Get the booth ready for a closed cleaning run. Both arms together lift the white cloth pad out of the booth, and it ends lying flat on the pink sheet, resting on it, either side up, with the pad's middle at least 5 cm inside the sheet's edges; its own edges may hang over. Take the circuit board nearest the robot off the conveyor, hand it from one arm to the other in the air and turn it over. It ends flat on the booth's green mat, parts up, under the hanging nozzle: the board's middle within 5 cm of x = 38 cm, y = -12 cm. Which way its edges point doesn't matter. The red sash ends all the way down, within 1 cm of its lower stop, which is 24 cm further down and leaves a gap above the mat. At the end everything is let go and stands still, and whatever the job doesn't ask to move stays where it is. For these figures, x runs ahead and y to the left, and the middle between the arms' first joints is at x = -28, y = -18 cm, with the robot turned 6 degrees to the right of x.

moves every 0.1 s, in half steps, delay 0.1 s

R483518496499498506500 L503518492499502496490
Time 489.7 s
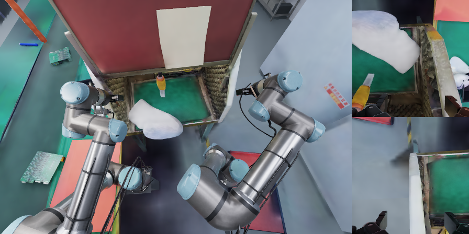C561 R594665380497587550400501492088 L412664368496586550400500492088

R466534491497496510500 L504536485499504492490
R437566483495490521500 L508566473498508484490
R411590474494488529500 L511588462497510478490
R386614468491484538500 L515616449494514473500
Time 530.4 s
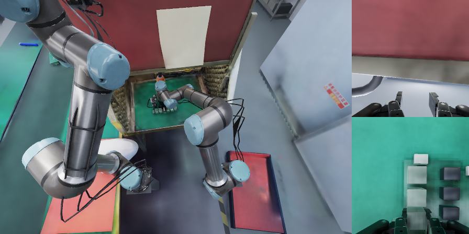C561 R472764411500600500484500599028 L442527402508501600400500508045

R500516516 L499502508
R501510508 L501502504
R501506504
R503506504
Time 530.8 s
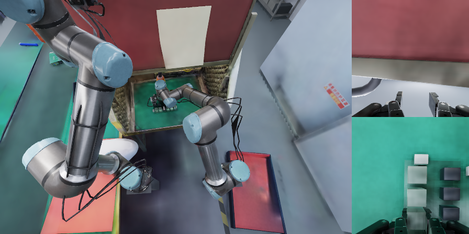C561 R471766414500600500484500599028 L441527403508500600400500508045

R503506504
R502506502
R502506502
R502506502
R502506502
R502506502
R502506502
R502506502
R502506502498500500519
R502506502498500500519
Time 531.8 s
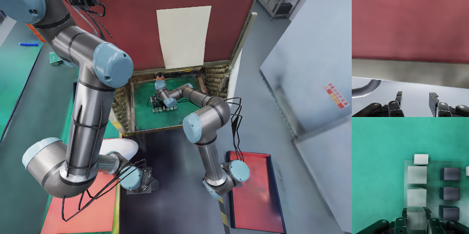C561 R471766414500600500484500599028 L442528403508501600400500508045

R502506502498500500519
R502506502498502500519
R502506500500502500515
R502506498
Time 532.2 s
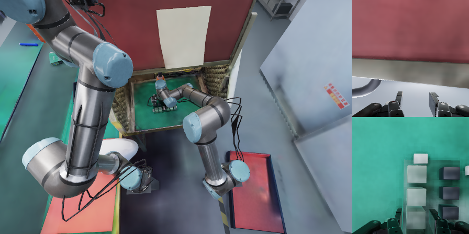C561 R471766414500600500484500599046 L442528403508501600400500508045

R502506498
R502506498
R502504498
hold
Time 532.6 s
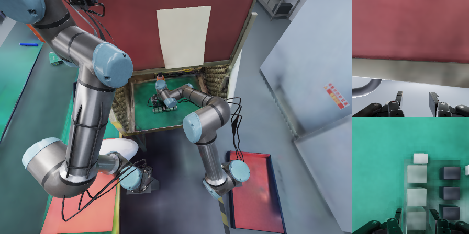C561 R471767414500600500484500599046 L442528403508500600400500508045

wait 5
R500476500
R500454498
R509426477
R516406455
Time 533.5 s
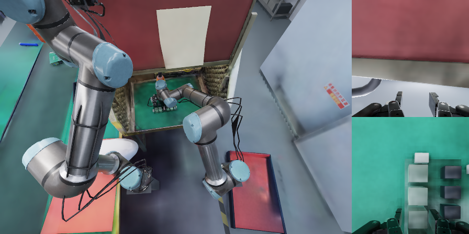C561 R472766414500600500484500599046 L442528403508500600400500508045

R534406412
R549412376
R561420348 L498520498
R569426331 L495540497
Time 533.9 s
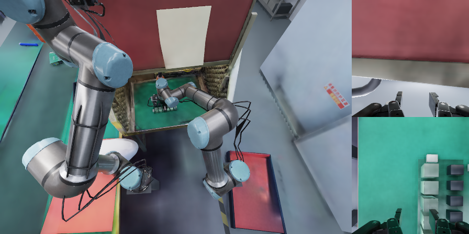C561 R474756407500600500484500599046 L442528403508500600400500508045

R572430324 L495568497
R573432320 L495590497
R569436331 L497622496
R566442341 L498648498
